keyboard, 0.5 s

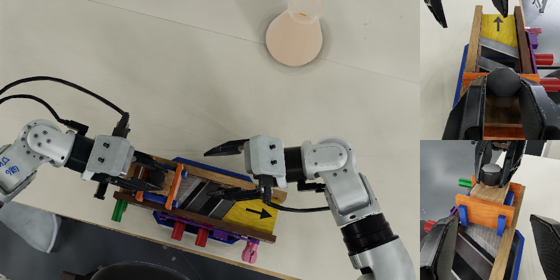R 5 753 149, -96 26 -5, -6 0 100, 52. L -75 764 144, 87 42 -25, -27 0 -96, 22. Camera 918, 0 97 25, 100 0 0

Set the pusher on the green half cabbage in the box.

L> d1 f6 s1 x22
